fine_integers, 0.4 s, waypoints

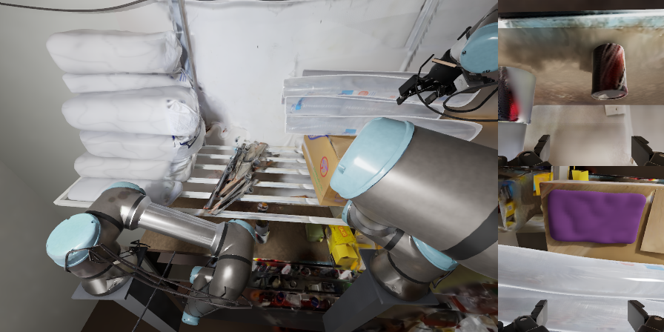R 374 -526 982, 48 -1 -88, 1 100 -1, 87. L 341 107 132, 92 -10 -37, 11 99 0, 88. Camera -254 2 1236, 76 2 -65, 2 -100 -1
37446,-52565,98185,61,26389,-119,8734,34094,10673,13168,1068,19496,-703,8760

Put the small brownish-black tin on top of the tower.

37446,-52565,98186,62,26389,-119,8741,32269,14429,5150,1886,17661,-1509,8760
